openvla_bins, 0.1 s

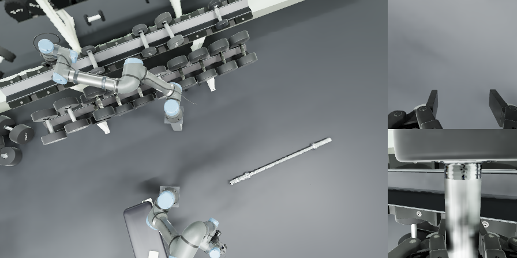R -981 -445 1460, -43 10 90, 82 -38 44, 34. L 176 889 1736, 10 7 99, -60 80 0, 62. Camera 2266, 0 -21 -98

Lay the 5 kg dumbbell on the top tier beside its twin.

128 128 134 128 130 129 0 128 128 128 128 128 128 180
